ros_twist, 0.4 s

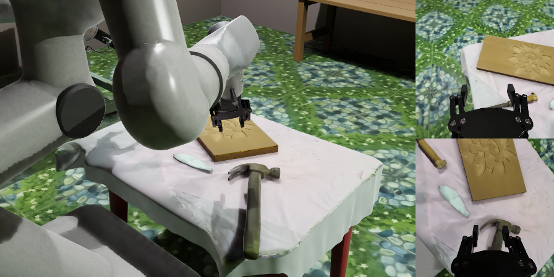R 335 -147 145, 42 33 -84, 78 -60 16, 42. L 355 237 206, 80 -11 -60, -14 -99 -1, 69. Camera -418 -835 657, 62 62 -48, 71 -70 1

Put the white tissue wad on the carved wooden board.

right_twist: {linear: {x: -0.026, y: 0.067, z: -0.070}, angular: {x: -0.29, y: 0.23, z: 0.57}}
right_gripper: {position: 0.042}
left_twist: {linear: {x: 0.000, y: 0.000, z: 0.000}, angular: {x: 0.00, y: 0.00, z: 0.00}}
left_gripper: {position: 0.069}
